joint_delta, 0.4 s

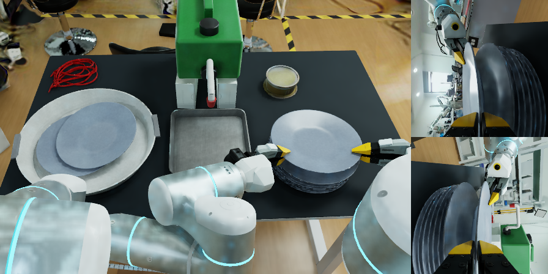R joints -96 103 -51 100 -7 19 -126, 598 -384 107, 24 93 -29, 21 24 95, 3. L joints 13 53 91 119 23 140 113, 599 -196 104, 44 -84 -30, -22 22 -95, 3. Camera 57 38 845, 63 -2 -78, -2 -100 1

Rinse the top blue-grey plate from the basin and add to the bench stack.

R409472493570433613566521 L400315550564193699508521
